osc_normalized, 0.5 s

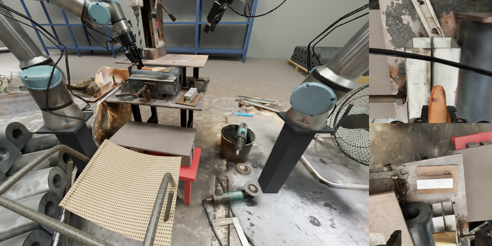R 210 -106 341, 16 39 -91, -93 38 0, 87. L 294 247 173, -7 -33 -94, 97 -22 0, 24. Camera -560 -1 379, 82 0 -57, 0 -100 0

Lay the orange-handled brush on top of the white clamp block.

[0.000, 0.000, 0.000, 0.000, 0.000, 0.000, -1.00, -0.003, 0.004, -0.003, 0.000, 0.000, 0.000, 1.00]
